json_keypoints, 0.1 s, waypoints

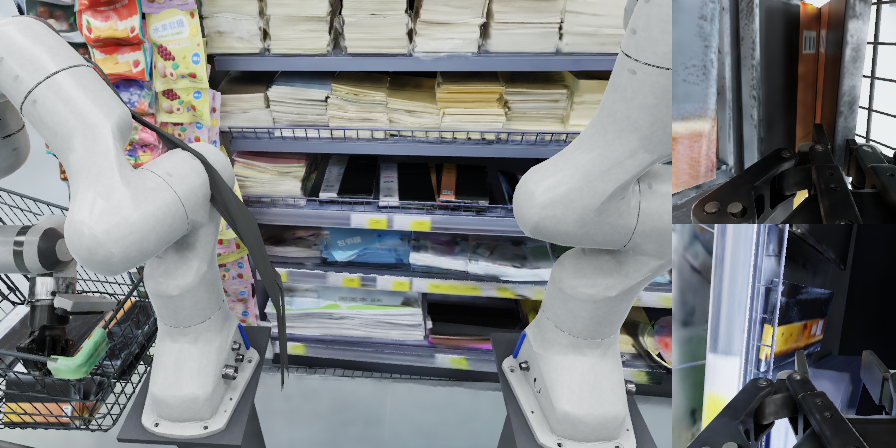R 420 -384 108, 86 15 -49, 49 9 87, 44. L 14 686 -110, -72 -4 -69, -69 13 71, 13. Camera -525 -3 700, 80 9 -59, 8 -100 -5
{"right": {"points": [317.0, -401.6, 167.8, 404.1, -386.8, 80.6, 435.4, -381.3, 136.3]}, "left": {"points": [100.5, 690.3, -27.2, 2.4, 688.0, -98.3, 25.4, 683.5, -122.0]}}

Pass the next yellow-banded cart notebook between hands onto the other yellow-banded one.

{"right": {"points": [316.6, -402.5, 166.9, 404.3, -386.7, 80.3, 435.2, -381.2, 136.6]}, "left": {"points": [114.8, 686.9, -5.5, 21.1, 682.8, -81.0, 35.0, 680.2, -95.4]}}
